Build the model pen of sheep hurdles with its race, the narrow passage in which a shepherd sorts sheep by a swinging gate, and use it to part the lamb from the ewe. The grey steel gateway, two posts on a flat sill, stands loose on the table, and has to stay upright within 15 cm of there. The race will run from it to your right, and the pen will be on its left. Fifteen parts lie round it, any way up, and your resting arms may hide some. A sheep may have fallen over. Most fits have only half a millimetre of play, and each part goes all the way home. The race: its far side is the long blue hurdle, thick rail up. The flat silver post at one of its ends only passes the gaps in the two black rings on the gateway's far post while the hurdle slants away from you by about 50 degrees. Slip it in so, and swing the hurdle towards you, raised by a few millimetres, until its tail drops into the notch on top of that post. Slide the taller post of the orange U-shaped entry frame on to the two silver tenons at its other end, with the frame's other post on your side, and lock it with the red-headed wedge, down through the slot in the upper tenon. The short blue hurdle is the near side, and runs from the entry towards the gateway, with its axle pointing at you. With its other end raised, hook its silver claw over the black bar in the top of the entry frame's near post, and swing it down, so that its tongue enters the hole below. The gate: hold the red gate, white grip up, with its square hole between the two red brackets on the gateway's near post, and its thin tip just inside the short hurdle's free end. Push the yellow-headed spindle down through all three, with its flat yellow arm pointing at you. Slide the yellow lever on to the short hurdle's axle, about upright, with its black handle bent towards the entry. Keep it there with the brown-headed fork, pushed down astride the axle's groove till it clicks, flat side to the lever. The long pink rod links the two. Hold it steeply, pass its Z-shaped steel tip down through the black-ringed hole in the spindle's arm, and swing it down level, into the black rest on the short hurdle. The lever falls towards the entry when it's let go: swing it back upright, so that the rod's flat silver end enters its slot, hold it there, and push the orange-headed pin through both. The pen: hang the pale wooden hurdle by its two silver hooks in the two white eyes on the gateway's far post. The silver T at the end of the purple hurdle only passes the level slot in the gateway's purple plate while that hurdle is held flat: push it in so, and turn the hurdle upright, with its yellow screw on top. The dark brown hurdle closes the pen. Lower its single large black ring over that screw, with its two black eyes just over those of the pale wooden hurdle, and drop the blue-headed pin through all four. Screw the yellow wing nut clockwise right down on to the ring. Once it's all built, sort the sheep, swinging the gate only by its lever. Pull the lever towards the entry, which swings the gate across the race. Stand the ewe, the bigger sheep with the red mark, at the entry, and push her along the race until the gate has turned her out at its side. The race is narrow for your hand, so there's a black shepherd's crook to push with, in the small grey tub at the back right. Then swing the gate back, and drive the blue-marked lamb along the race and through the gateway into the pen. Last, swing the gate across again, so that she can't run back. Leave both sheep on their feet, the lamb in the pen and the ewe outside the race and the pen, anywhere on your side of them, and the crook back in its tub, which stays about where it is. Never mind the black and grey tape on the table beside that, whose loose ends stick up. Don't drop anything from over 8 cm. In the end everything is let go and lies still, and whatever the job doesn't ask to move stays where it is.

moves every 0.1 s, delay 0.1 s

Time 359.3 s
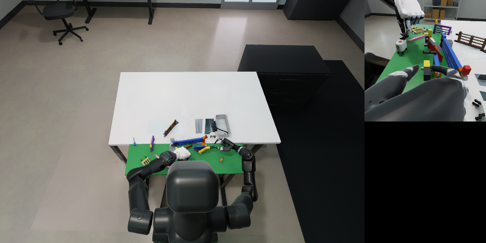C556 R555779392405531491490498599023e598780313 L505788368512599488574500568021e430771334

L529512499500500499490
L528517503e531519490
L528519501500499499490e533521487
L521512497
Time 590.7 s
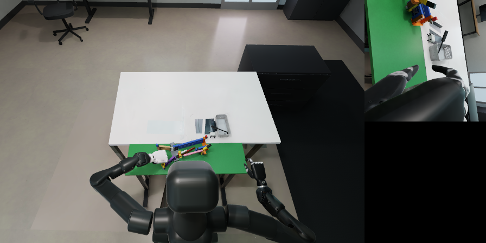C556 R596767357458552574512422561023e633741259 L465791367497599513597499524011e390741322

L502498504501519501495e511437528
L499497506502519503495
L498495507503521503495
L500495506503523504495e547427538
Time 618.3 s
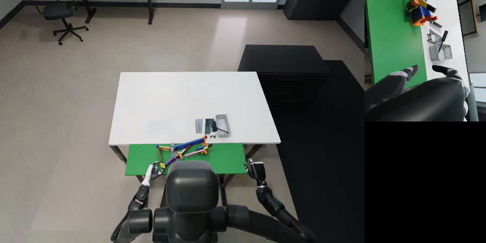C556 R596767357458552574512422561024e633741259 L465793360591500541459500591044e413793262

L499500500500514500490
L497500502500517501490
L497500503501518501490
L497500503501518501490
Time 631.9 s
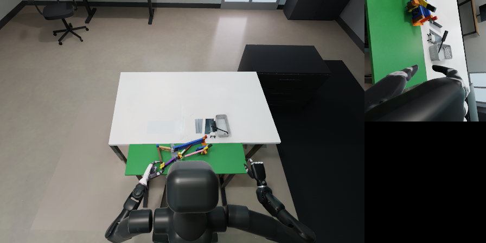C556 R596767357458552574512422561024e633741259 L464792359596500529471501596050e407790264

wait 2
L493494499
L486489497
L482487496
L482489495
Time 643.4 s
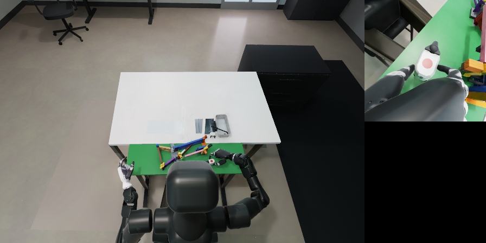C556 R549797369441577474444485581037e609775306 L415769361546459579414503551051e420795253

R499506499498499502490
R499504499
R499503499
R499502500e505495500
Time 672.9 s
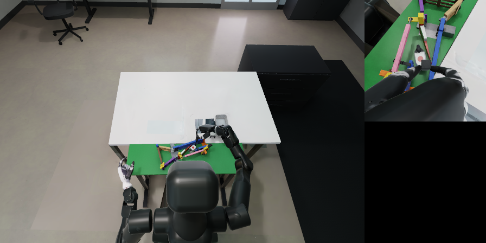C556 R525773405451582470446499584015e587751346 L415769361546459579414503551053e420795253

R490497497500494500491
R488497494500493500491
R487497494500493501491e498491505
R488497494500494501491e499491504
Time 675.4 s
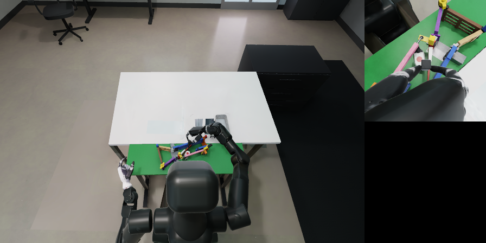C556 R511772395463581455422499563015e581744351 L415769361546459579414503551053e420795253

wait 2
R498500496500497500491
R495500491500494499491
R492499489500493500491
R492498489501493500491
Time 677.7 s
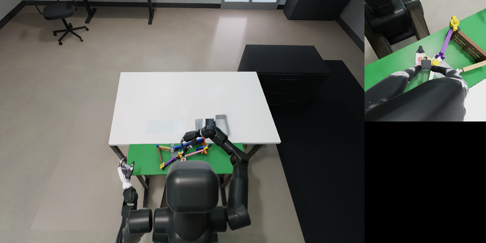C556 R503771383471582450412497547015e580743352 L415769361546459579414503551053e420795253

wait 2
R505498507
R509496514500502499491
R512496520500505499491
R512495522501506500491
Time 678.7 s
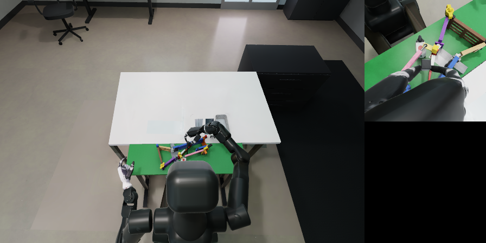C556 R509768391467581452416499555015e580739353 L415769361546459579414503551053e420795253

R500469504
R500469503
R500470503e503476503
R501471503e503476503
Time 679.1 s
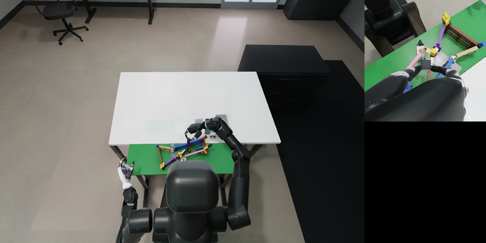C556 R509758392467581451416499555015e580733354 L415769361546459579414503551053e420795253

R502475504
R501477504
R500485502
R500492501
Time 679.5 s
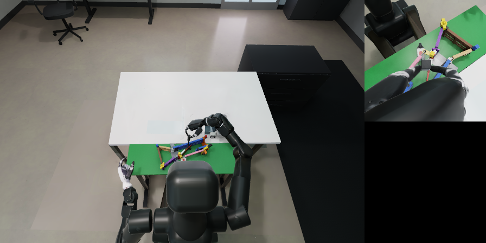C556 R509751393467581452416498555015e580727355 L415769361546459579414503551053e420795253

R500496500
R500498500
R499498500
R499498500
R500498500
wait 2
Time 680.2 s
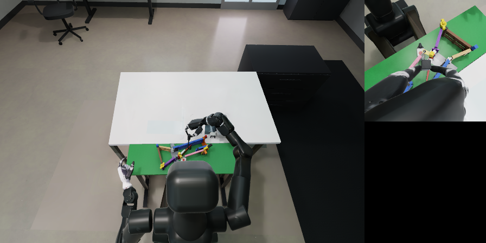C556 R510749393467582453416498555015e580726355 L415769361546459579414503551053e420795253

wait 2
R500491500
R499483500
R508478506506501498491
R519479513512502495491
R535490522519503492491
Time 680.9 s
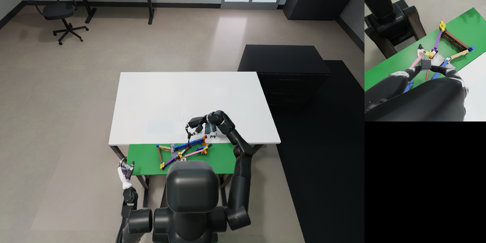C556 R510745393468582453416498555015e580723356 L415769361546459579414503551053e420795253

R544500527523503490491e529484489
R549510528524503489491e532491486
R553517528524504487491
R551522526523503488491
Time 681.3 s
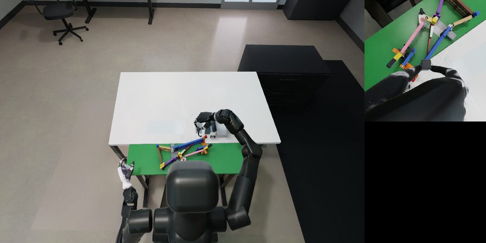C556 R526743405479597486418490556015e590718352 L415769361546459579414503551053e420795253

R551530524522503488491
R550536523521503489491
R549540522521503489491
R548545519519503489491
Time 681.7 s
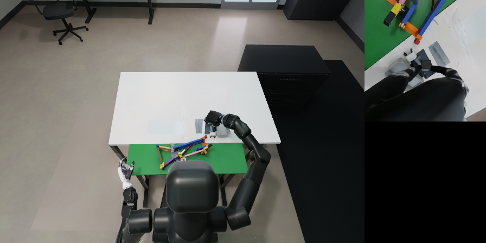C556 R542750416492598518418483555015e600721347 L415769361546459579414503551053e420795253

R545548517518503490491e521518482
R536545513514503492491e515514486
R530541509510502493491
R521533507508501495491
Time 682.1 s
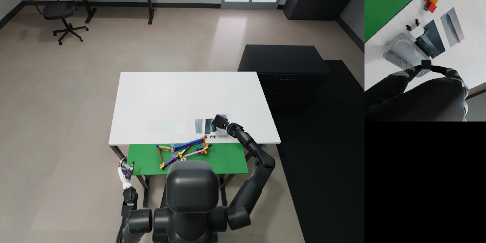C556 R559767425506589546418479553015e607728341 L415769361546459579414503551053e420795253

R518530506506501496491
R510521502502501497491
R504513499e500501500
R500505499
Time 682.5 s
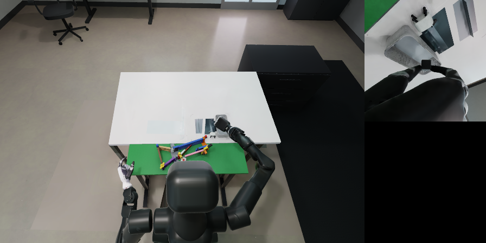C556 R565775428511585551418479553015e608733339 L415769361546459579414503551053e420795253

hold
R499498501
hold
hold
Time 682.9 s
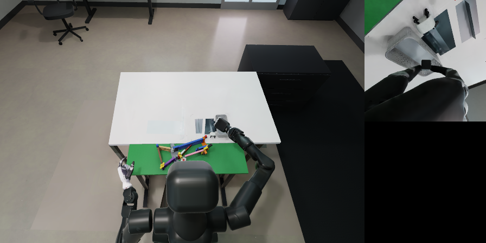C556 R565776428512585551418480553015e608733339 L415769361546459579414503551053e420795253

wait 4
R500508500
R500516500
R500521499
R501526498
R501524498
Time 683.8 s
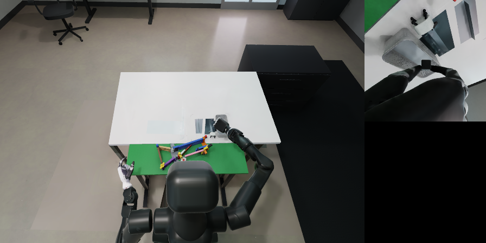C556 R564779428511584553417478552015e607735339 L415769361546459579414503551053e420795253

R502521498
R501517498
R501511499
R501509499e499498501
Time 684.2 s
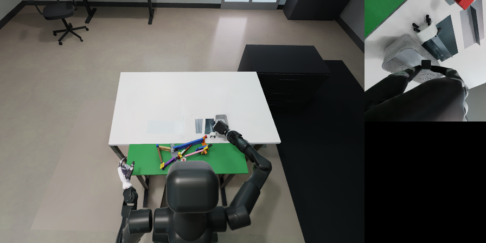C556 R564785428511585552418478552015e606738339 L415769361546459579414503551053e420795253

R501509499e499498501
R502509499
R501505501
R500506500
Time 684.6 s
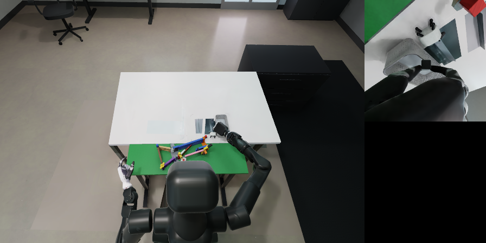C556 R565788427511585552417479552015e606738340 L415769361546459579414503551053e420795253

R500509499
R500507499
R501505499
R501503499
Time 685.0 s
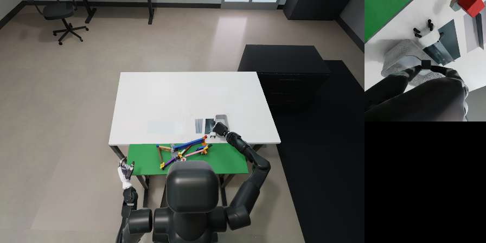C556 R564789428511585552418478552015e605739340 L415769361546459579414503551053e420795253

R502503499
R501503499
R501503499
R501503499
R501502499
R501502499
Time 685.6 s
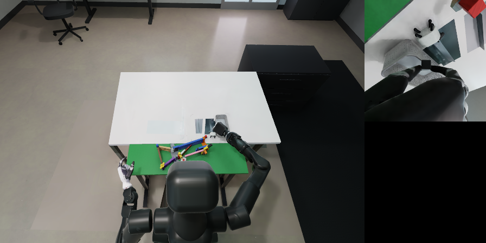C556 R564789428511585552417478552015e605739340 L415769361546459579414503551053e420795253

R501502499
hold
R500501500500500501520
R500501500500500501520
R501501500500500500513
hold
R499498501
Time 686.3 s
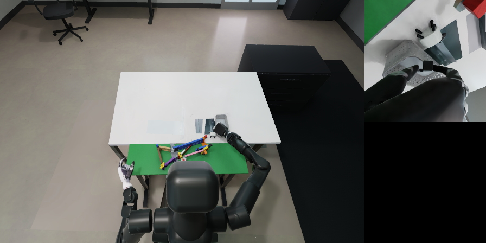C556 R565790428511585552418478553023e606739340 L415769361546459579414503551053e420795253

R499498501
hold
R501489497
R502479493
R502473491
R504469493
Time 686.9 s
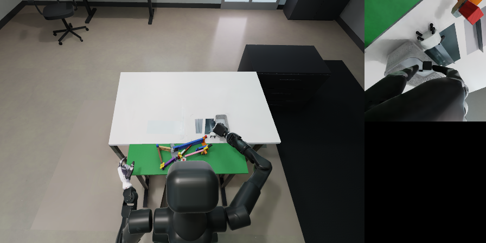C556 R564788425510585551417479552023e607738339 L415769361546459579414503551053e420795253

R502479496
R502489500
R501497501
hold
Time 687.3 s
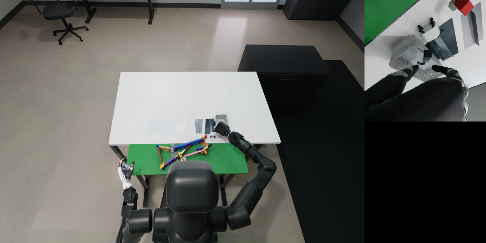C556 R565781424511585552417479551023e610734337 L415769361546459579414503551053e420795253

hold
R501498501
R500498501
hold
hold
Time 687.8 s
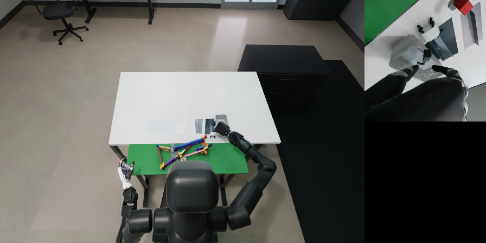C556 R565781424510585552417479552023e610734337 L415769361546459579414503551053e420795253

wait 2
R499500497497502503500
R498500494494503506500
R497500492492502509500
R497500490491502509500
R497499488489503512500
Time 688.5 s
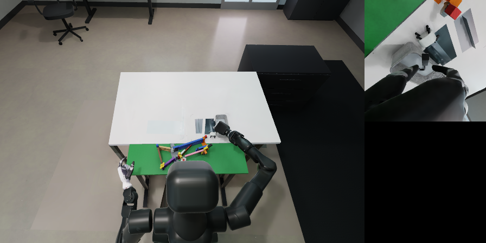C556 R563780422503590544422475557023e611733337 L415769361546459579414503551053e420795253

R496498486487504515500
R496497485484505517500
R496499483482505518500
R496499482483505519500
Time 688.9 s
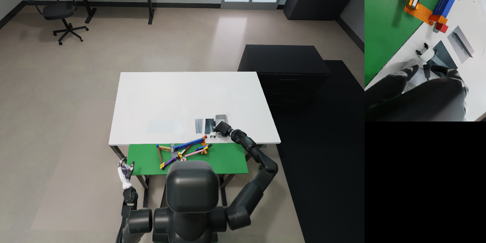C556 R560778416484595525432471567023e612733336 L415769361546459579414503551053e420795253

R496499482483506519500e505499495
R496501481482506519500e505500495
R497501482482505517500
R496500482482505518500
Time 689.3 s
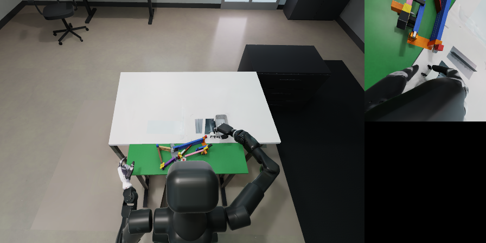C556 R557776410458591503446472579023e614733334 L415769361546459579414503551053e420795253

R496501482482506519500
R496502481482506519500
R496503481481506519500
R496503481482506519500e504521488
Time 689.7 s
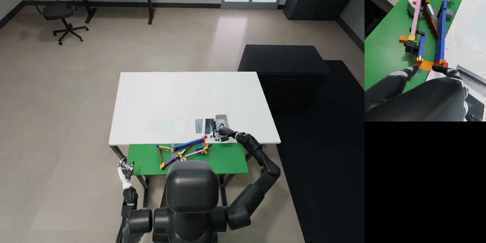C556 R553774403434574486459480589023e615736332 L415769361546459579414503551053e420795253

R496503482482505518500e504523487
R496505483484505516500
R495507484486504514500
R496505486489503511500
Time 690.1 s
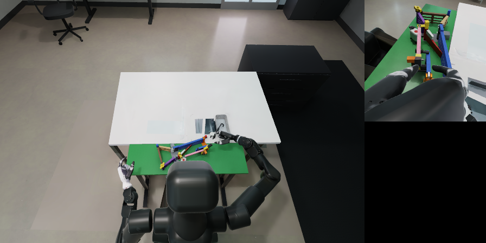C556 R553772398419554478469491595023e617742328 L415769361546459579414503551053e420795253

R497505488490503509500
R494509492494502506500
R491515494498500502500e496517496
R493512496e496514497
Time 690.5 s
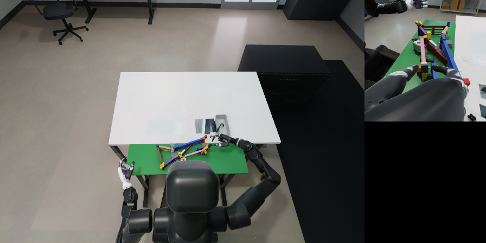C556 R551774394412539475473499596023e617746325 L415769361546459579414503551053e420795253

R496507497
R499505497
R500504498
R500503499
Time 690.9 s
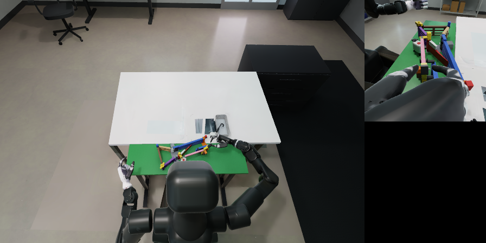C556 R549775393411538475472499596023e616749325 L415769361546459579414503551053e420795253

R501502500
hold
hold
R498503499
R496505499
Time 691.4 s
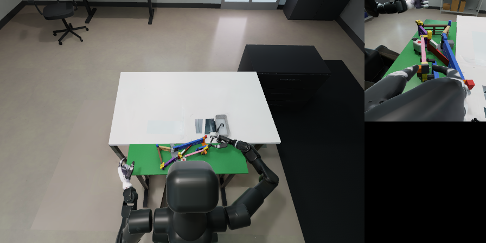C556 R549776393411539474472500596023e616749325 L415769361546459579414503551053e420795253

R496505498
R494505498
R494506498
R495507498
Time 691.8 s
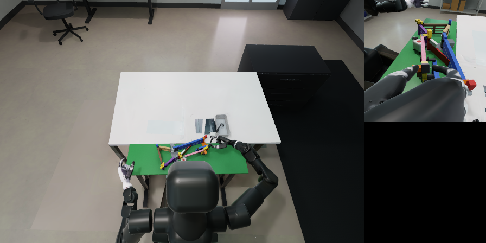C556 R548777393411539475472499596023e616750325 L415769361546459579414503551053e420795253

R495507498
R495507498
R494506498
R494506497e496510498
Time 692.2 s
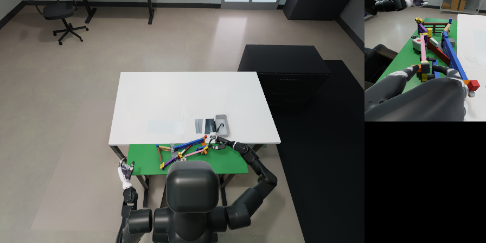C556 R546780392411539475472499596023e615752325 L415769361546459579414503551053e420795253

R494507498e496511498
R494506497
R496504498499500500474
R499501499499500500474
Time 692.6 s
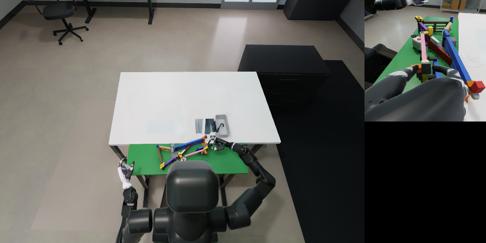C556 R544782391412539475472500596018e614754324 L415769361546459579414503551053e420795253

R500500500500500500492
R500500500500500500492
R499500500500500500492
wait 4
R498498500501499497492
R496497500502499493492
R495497500503499491492
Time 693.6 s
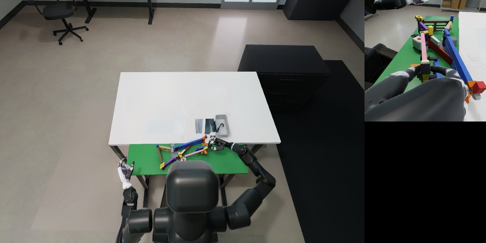C556 R544782391412541475472500596013e614754324 L415769361546459579414503551053e420795253

R494497499503499491492
R494498499503499491492
R493498498503498491492
R493498498503498491492
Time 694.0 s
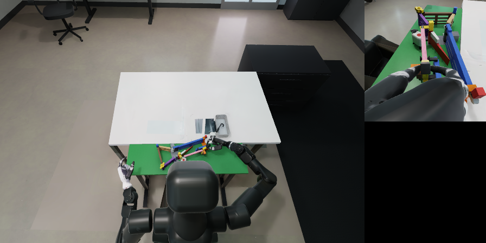C556 R541781390418552475471500596013e615750326 L415769361546459579414503551053e420795253

R493498498503498491492
R493499498503499491492
R493499498503499491492
R496499499502499494492
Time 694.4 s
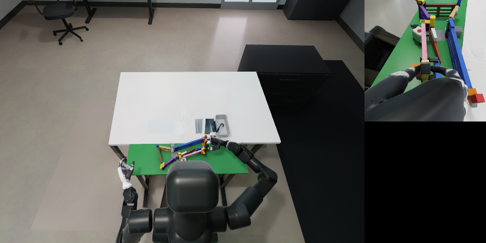C556 R538781390426562476470500595013e615747328 L415769361546459579414503551053e420795253

hold
hold
hold
hold
